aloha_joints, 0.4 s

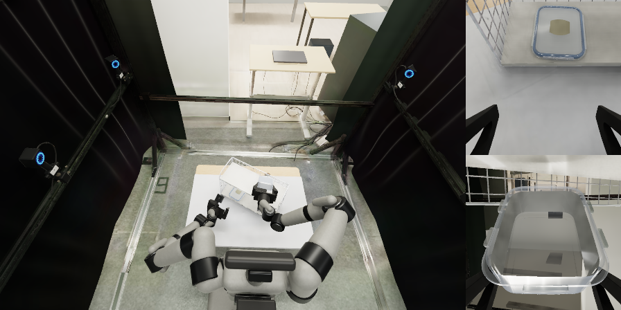R joints -84 33 -122 -113 -98 51 -78, 448 -92 318, 94 -17 -30, 18 98 1, 81. L joints 0 57 -36 -114 38 15 7, 428 151 86, 68 -38 -63, -48 -88 1, 89. Camera -111 67 1291, 62 2 -79, 4 -100 0
[0.000, 0.987, -0.637, -1.991, 0.667, 0.268, 0.128, 0.99, -1.472, 0.581, -2.131, -1.974, -1.703, 0.887, -1.354, 0.91]

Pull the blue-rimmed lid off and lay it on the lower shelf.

[0.037, 0.982, -0.581, -2.011, 0.641, 0.295, 0.096, 1.00, -1.394, 0.620, -2.093, -1.957, -1.797, 0.846, -1.386, 0.60]
